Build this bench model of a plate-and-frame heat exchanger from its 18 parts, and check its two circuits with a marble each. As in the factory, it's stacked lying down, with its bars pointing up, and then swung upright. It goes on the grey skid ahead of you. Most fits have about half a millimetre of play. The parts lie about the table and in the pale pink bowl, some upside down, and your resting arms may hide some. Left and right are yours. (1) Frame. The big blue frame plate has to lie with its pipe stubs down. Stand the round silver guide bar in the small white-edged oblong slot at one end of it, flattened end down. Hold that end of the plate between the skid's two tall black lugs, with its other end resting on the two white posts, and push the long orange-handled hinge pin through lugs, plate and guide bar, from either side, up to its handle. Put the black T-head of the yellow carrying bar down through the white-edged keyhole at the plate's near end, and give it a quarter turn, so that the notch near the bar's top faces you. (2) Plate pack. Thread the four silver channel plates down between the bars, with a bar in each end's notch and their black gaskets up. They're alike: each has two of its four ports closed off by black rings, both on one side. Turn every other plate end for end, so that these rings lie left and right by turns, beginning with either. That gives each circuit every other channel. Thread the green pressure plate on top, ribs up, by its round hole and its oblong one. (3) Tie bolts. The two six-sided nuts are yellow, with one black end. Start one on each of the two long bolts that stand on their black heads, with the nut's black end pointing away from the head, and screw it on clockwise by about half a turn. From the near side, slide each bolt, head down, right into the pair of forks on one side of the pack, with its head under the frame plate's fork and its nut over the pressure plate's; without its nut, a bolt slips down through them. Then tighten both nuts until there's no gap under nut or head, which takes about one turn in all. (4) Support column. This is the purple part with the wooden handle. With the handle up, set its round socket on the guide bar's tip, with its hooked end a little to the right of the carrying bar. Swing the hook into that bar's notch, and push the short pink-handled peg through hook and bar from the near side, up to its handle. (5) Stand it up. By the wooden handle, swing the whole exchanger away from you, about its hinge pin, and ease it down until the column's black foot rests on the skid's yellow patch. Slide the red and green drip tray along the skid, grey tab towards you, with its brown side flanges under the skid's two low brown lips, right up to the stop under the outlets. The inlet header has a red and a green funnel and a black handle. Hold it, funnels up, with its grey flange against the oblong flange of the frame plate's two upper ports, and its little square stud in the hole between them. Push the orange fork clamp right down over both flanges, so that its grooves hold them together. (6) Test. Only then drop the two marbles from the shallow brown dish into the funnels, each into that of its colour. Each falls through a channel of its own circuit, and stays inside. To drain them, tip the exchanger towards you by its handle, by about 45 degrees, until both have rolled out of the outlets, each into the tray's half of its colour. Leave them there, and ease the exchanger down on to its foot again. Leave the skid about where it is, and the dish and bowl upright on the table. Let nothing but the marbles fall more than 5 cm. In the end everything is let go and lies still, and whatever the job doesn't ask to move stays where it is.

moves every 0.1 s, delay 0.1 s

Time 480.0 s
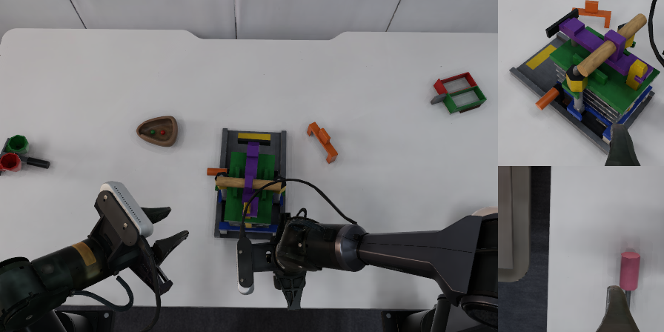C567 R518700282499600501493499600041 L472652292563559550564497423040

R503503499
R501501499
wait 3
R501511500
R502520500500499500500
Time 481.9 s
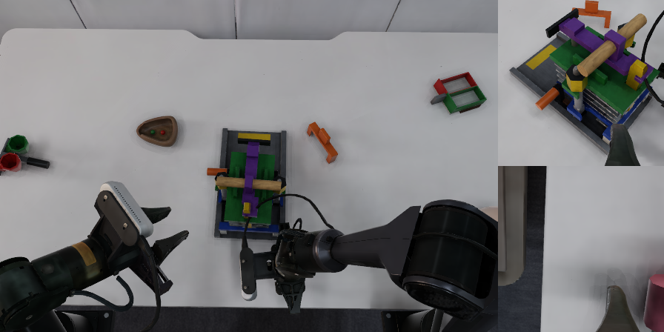C567 R519714281501600501491499600041 L472652292563559550564497423040

hold
hold
hold
R500500500500500500460
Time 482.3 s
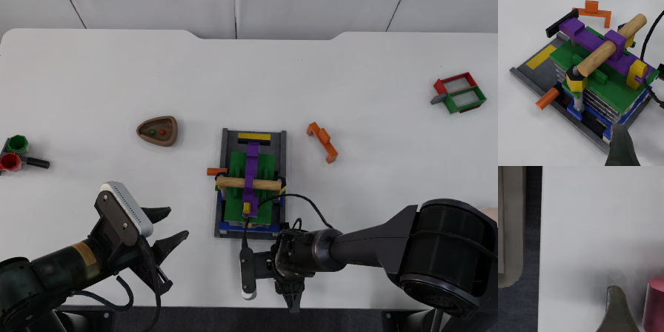C567 R519714281501600501491499600041 L472652292563559550564497423040

R500500500500500500460
R500500500500500500474
R500500500500500500487
R500500500500500500487
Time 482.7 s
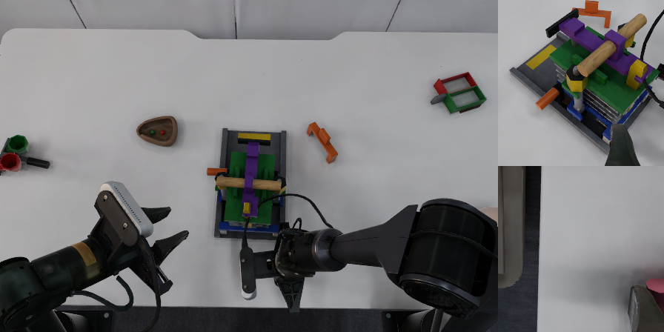C567 R519715281501600501491499600014 L472652292563559550564497423040

R500500500500500500487
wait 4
R501488499 L491500506500495500500
R502476498 L481499512500490500500
R500463498500499500490 L471501516499485501500
R500456498500497500490 L465503517498482502500
R494453496500490502490 L463504515498482502500
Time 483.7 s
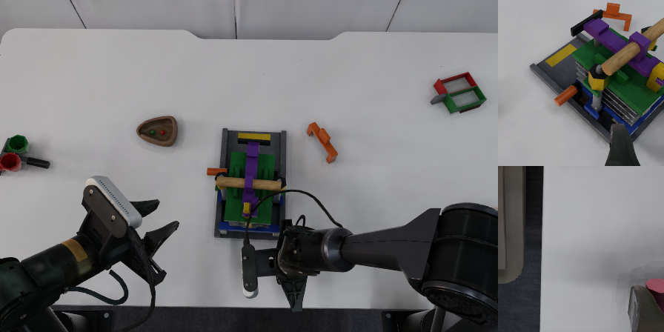C567 R520707282501600502491499600014 L465651297556558559574497433040

R488451495501483504490 L462504513498481502500
R489464495501485504490 L473505508498487501500
R489469494501483504490 L472506506498487501500
R488470494501481504490 L468507506498485502500
